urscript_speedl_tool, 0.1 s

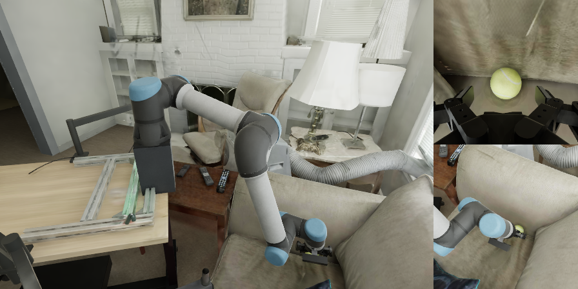R 440 925 661, 27 91 30, -93 16 33, 85. Camera 866, 0 48 88, 100 0 0

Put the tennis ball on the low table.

speedl(in_tool([-0.015, -0.005, 0.051, -0.16, 0.08, 0.03]), a=5)
rq_move(0)
